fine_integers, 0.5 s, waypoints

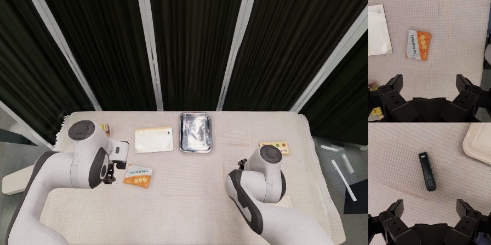R 341 -284 171, 1 1 -100, -92 -39 -1, 85. L 333 255 310, 0 0 -100, -100 -1 0, 85. Camera 65 -26 1174, 49 2 -87, 4 -100 0
34110,-28403,17096,-26134,17223,-34,8499,33254,25492,30959,-22354,22040,-74,8494

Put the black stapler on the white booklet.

34404,-29313,8456,-28294,13616,93,8499,33254,25491,30958,-22354,22041,-74,8494
